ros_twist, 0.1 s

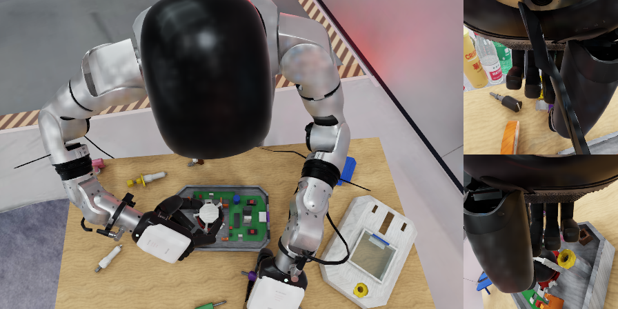R 154 -44 236, -52 68 -51, 80 61 -1, 44, tips 5 82 206, -10 177 199, -14 78 131, -32 80 122, -51 87 115. L 305 48 212, -44 -33 -84, -82 52 23, 18, tips -58 -99 196, -70 -162 185, -50 -79 119, -66 -79 108, -83 -84 96. Camera 295 -6 895, -39 5 -92, 13 99 0

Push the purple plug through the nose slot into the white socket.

right_twist: {linear: {x: 0.000, y: 0.000, z: 0.000}, angular: {x: 0.00, y: 0.00, z: 0.00}}
right_gripper: {position: 0.020}
right_thumb: {thumb_x: 0.000, thumb_y: 0.000, thumb_z: 0.000}
right_index: {index_x: 0.000, index_y: 0.000, index_z: 0.000}
right_middle: {middle_x: 0.000, middle_y: 0.000, middle_z: 0.000}
right_ring: {ring_x: 0.000, ring_y: 0.000, ring_z: 0.000}
right_little: {little_x: 0.000, little_y: 0.000, little_z: 0.000}
left_twist: {linear: {x: -0.036, y: 0.027, z: 0.053}, angular: {x: 0.18, y: -0.29, z: -0.62}}
left_gripper: {position: 0.000}
left_thumb: {thumb_x: 0.000, thumb_y: 0.000, thumb_z: 0.000}
left_index: {index_x: 0.000, index_y: 0.000, index_z: 0.000}
left_middle: {middle_x: 0.000, middle_y: 0.000, middle_z: 0.000}
left_ring: {ring_x: 0.000, ring_y: 0.000, ring_z: 0.000}
left_little: {little_x: 0.000, little_y: 0.000, little_z: 0.000}
